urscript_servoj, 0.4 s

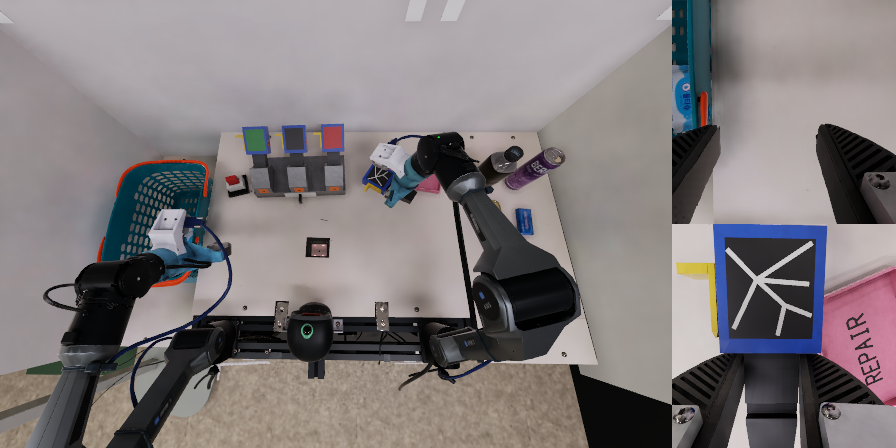R joints 11 106 -85 5 64 -45, 395 -183 97, 15 10 -98, 83 -55 7, 36. L joints 1 56 -40 -1 57 4, 216 297 121, 38 0 -93, 0 -100 0, 68. Camera 111 -27 698, 28 1 -96, 1 -100 -1
servoj([0.1994, 1.8526, -1.4811, 0.0830, 1.1117, -0.7843]) # right
rq_move(160) # right
servoj([0.0221, 0.9776, -0.7057, -0.0201, 0.9931, 0.0679]) # left
rq_move(75) # left

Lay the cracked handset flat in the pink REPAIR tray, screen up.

servoj([0.0160, 2.0110, -1.6630, 0.1773, 1.1506, -1.2040]) # right
rq_move(255) # right
rq_move(76) # left
